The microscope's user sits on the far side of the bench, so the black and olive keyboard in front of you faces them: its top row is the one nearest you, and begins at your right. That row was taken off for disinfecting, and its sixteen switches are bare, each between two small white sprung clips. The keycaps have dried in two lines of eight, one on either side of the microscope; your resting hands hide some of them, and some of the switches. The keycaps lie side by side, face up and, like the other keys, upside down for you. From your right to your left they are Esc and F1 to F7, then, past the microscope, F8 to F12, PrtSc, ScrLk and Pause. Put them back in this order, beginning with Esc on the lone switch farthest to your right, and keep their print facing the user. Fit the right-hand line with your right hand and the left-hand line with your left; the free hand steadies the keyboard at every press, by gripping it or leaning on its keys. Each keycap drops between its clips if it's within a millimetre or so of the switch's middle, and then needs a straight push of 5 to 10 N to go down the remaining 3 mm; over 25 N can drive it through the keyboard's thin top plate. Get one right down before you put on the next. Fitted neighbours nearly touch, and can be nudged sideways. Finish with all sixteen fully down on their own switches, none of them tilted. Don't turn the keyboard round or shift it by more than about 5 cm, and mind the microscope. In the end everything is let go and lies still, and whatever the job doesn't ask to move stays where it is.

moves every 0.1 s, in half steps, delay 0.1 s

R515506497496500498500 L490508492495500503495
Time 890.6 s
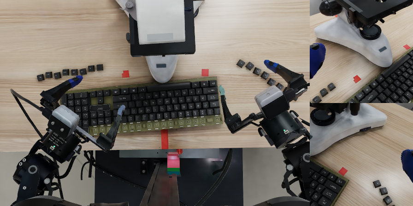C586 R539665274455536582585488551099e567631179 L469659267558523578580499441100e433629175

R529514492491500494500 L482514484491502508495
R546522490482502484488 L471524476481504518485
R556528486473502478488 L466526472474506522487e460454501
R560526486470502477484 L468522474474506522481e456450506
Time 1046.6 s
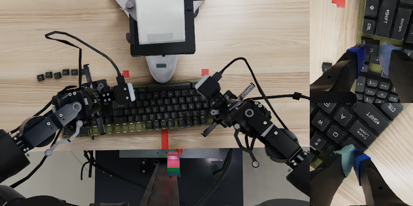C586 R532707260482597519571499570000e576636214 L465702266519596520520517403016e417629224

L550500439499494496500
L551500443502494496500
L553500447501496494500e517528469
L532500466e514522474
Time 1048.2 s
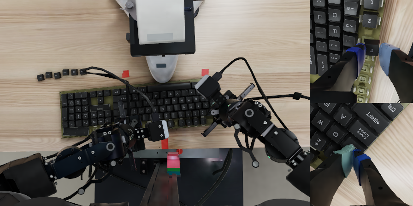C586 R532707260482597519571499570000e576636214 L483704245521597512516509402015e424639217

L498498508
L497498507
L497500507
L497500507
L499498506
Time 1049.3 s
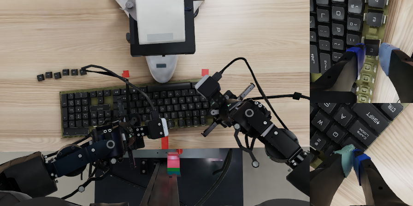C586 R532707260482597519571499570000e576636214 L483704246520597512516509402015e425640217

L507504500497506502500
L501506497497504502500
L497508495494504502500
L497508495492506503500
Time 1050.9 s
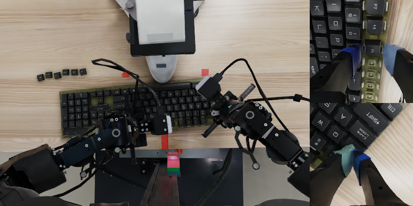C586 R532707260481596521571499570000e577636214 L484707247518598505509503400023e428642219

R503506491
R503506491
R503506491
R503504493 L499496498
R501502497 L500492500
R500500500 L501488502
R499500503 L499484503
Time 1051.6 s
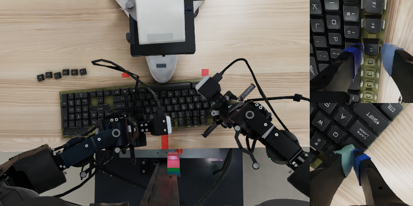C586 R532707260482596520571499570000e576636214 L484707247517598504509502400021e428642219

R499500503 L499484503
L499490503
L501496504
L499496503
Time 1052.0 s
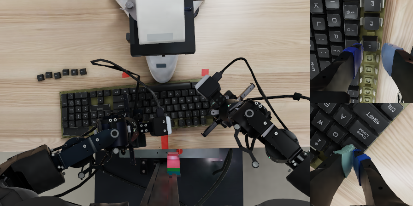C586 R532707260482597519571499570000e576636214 L484705246518598504509502400021e427641219

L499496503
L499498503
hold
hold
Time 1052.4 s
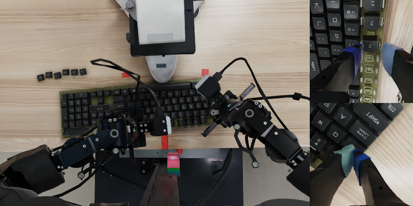C586 R532707260482597519571499570000e576636214 L484705246518598504509502400021e428641219

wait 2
L506500501495498506480
L510500500490496514480
L521498503489496515492
L516500502488496518500
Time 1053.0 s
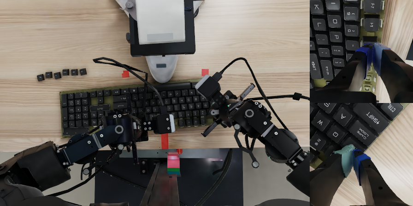C586 R532707260482597519571499570000e576636214 L485704247512599500510499400000e430643221

L516506502489502512500
L516512499487510506500
L507514495491508504500
L501514494497504502500e501496516
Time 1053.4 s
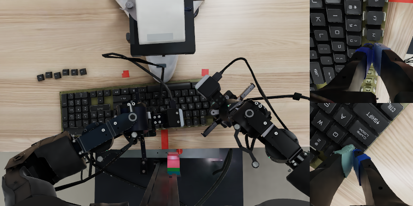C586 R532707260482597519571499570000e576636214 L487705248505600493509492401000e436646226

L494510492e493492512
L488506493
L487504495
L497504495
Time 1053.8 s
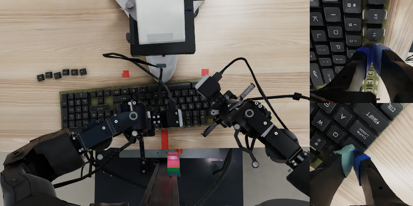C586 R532707260482597519571499570000e576636214 L485706247503600492508492401000e436645227

L501504494
L501502494
L501496494502498499500
L499490496503496498500
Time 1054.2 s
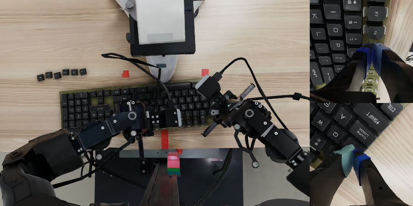C586 R532707260482597519571499570000e576636214 L485706248504600492509492401000e435644227

L497492495503496498500
L491496494503498498500
L487500495502498499500
L485498496502496499500
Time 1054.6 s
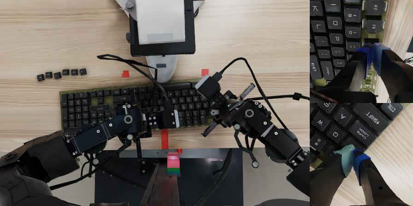C586 R532707260482597519571499570000e576636214 L484705247505600494510494401000e433644226

L493498497
hold
hold
hold
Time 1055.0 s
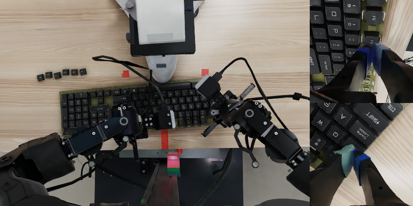C586 R532707260482597519571499570000e576636214 L482705247505600495512494401000e432643225

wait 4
R500500500 L503502501
R501502497 L503502501
R503504493 L502504499498504501500
R504506492 L503504498496506501500
R503506491 L502506499494506502500
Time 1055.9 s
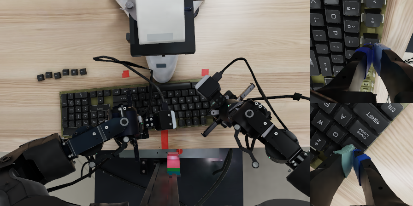C586 R532707260482596520571499570000e576636214 L483705246506600495511494401000e432643225

R502506489 L498508501493506505500
R504506488 L497508499495504503500
R505506489 L495508496
R503506491 L494510492
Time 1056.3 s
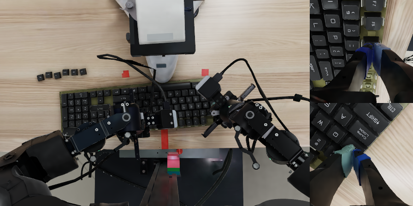C586 R532707260481596521571499570000e576636214 L483706247505600492509492401000e433644226

R502506489 L494510492
R503506491 L493512490
R503506491 L491512487
R505506489 L491510487
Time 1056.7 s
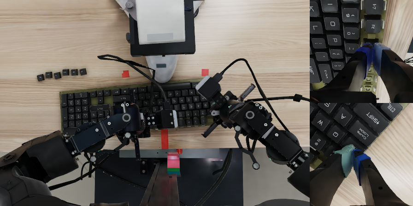C586 R532707260481596521571499570000e577636214 L484706247506600492509492401000e433644226

R505506489 L490510485498504504500
R503506491 L491510487496504505500
R503506491 L491508487496502505500
R503504493 L493506490
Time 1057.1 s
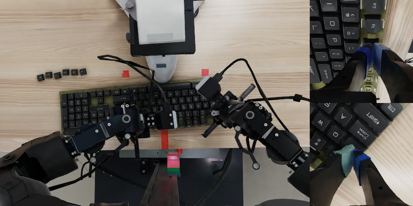C586 R532707260481596521571499570000e576636214 L484707247506600493508492401000e433644226

R501502497 L495504493
R500500500 L496502498
R498500504 L497502499
L496502498
L496502498
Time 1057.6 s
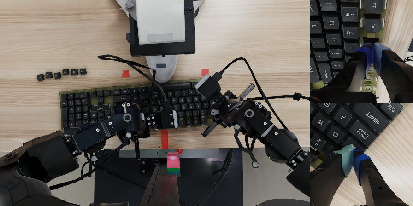C586 R532707260482597519571499570000e576636214 L484707247505600492508491401000e433644226

L496502498
L496504498
L496504498
L496502498
L496502498
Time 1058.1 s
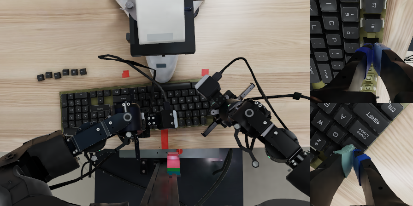C586 R532707260482597519571499570000e576636214 L484707247504600492508491401000e434644226

L496502498
L496502498
L496502498
L498502497
hold
L497488499
L496474501
L480470521503498498526
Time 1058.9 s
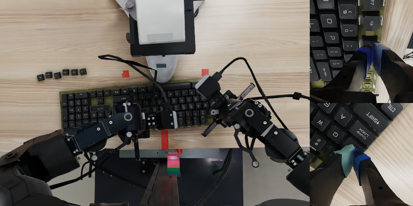C586 R532707260482597519571499570000e576636214 L482706246502599490508490401000e433643226

L469472540508494494526
L452482557514488495519
L453488559517484493500
L459490550517486496500
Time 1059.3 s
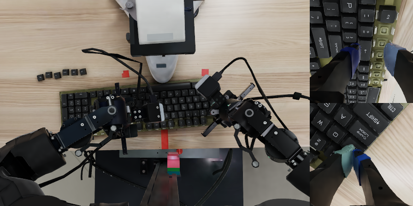C586 R532707260482597519571499570000e576636214 L473703252503600495514494401026e427639226

L457492551517486496500e471472500
L456494556518484495500e473472499
L450494558518484498500
L453496556516484499500
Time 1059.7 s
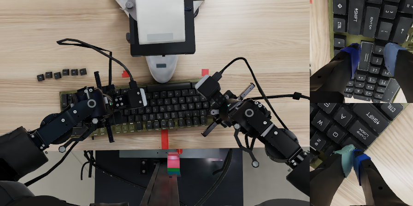C586 R532707260482597519571499570000e576636214 L465703260504600504521503402026e422635225

L453494563519482496500
L455494565519484496500
L453496566518484498500
L459496567518484498500
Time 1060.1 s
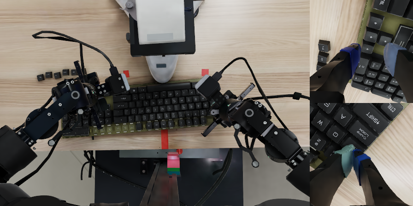C586 R532707260482597519571499570000e576636214 L455703271504599515533513406026e419632225

L462496562518486498500
L476494543512490497500
L482498534508494497500
L485502535505496497500
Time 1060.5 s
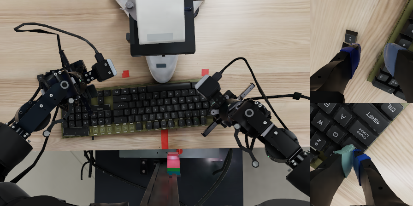C586 R532707260482597519571499570000e576636214 L449704278502598521538518410026e419631226

L485502535506498498500
L493500532507498495500
L496498527505498497500
L498498526
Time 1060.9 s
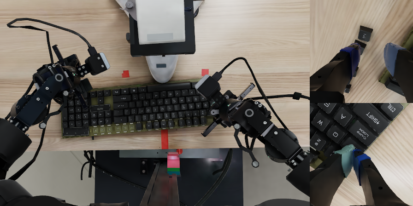C586 R532707260482597519571499570000e576636214 L444706282501598522540520410026e420632227

L503496522505500497500
L506500515504506495500
L508504509499512496500
L508508509498514497500
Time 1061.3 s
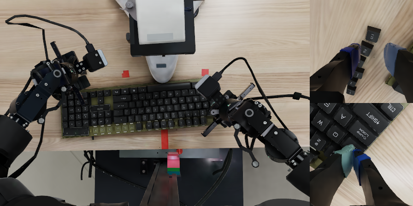C586 R532707260482597519571499570000e576636214 L443707284502598522537519409026e421632229

L510506508499510498500
L509502506
L510496508
L510496508
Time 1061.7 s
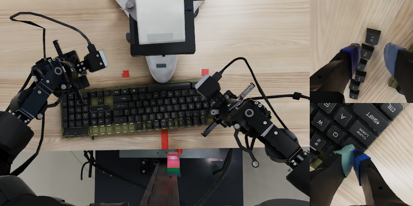C586 R532707260482597519571499570000e576636214 L443708285503598520534518408026e422632230

L510496508
L509496506
L508496504
L505496504
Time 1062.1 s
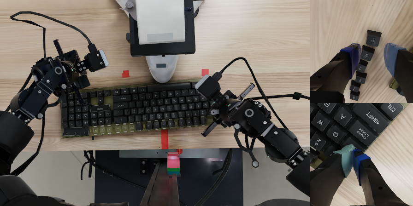C586 R532707260482597519571499570000e576636214 L444708285503598520534518408026e422632230

L502498503
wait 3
L497510499497508499500
L494524499493516500500
L492528496491518501500
L492524496491516501500
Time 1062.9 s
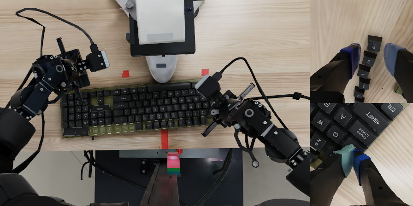C586 R532707260482597519571499570000e576636214 L444710286506598518526516405026e423633232

L494514499494510502500
L494510499497504502500e501490516
L496506498e498490511
L495502496
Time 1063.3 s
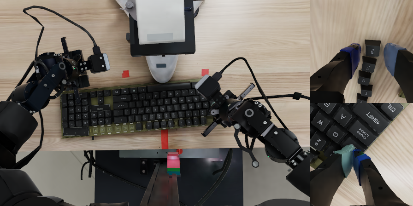C586 R532707260482597519571499570000e576636214 L445713285507599514519513403026e424632234

L493502497498500501485
L493502497498500501485
L494502499498498501491
L496500498
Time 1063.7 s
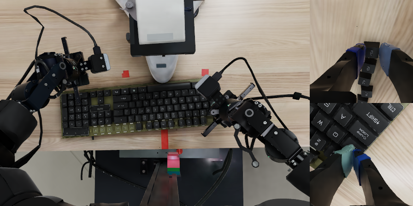C586 R532707260482597519571499570000e576636214 L445713285507599514519513403016e424632235

L496500498
hold
L497486499501500502506
L499472498
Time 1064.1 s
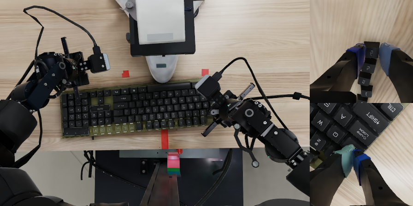C586 R532707260482597519571499570000e576636214 L443713285506599514520512403016e423631234

L510456490
L525446483503500493500
L538456467504500492500
L546472450505500494500
